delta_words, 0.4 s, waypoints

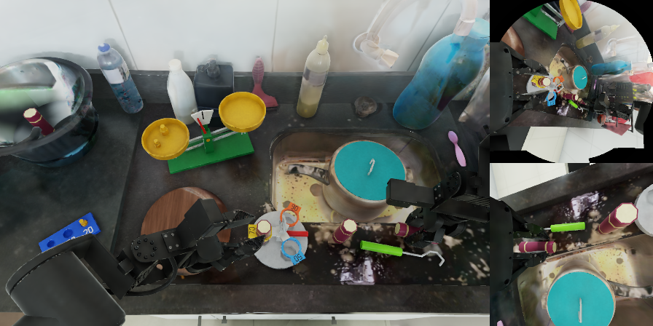R 392 689 211, 0 100 -1, 25 1 97, 30. L 17 582 181, 72 57 39, 46 1 -89, 41. Camera 691, 0 87 50, 100 0 0

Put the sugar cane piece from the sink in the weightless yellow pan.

R left 74 up 96 away 65 tipaway 8 cw 4 tipleft 13 close 30 L right 0 tipaway 0 open 1
